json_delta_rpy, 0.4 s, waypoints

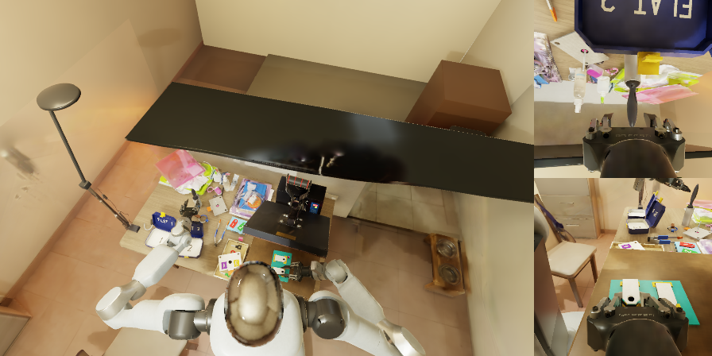R 243 -114 114, 17 80 -57, 98 -21 0, 29. L 623 367 181, 92 0 -40, 0 100 1, 54. Camera -101 -20 1455, 56 -2 -83, -2 -100 1

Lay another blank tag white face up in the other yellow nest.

{"right": {"position": {"x": 0.0, "y": -0.2, "z": -0.1}, "rotation": {"roll": -0.1, "pitch": 0.1, "yaw": -0.1}, "grip": 0.18}, "left": {"position": {"x": 9.7, "y": 8.3, "z": -0.4}, "rotation": {"roll": 1.5, "pitch": -0.2, "yaw": 1.7}, "grip": 0.54}}
